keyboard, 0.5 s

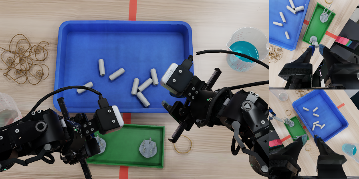R 69 747 233, -53 76 36, 56 0 83, 21. L -86 778 151, 28 95 11, 37 -1 -93, 12. Camera 900, 0 95 32, 100 0 0

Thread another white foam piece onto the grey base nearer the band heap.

R> x1 L> a1 f10 x4
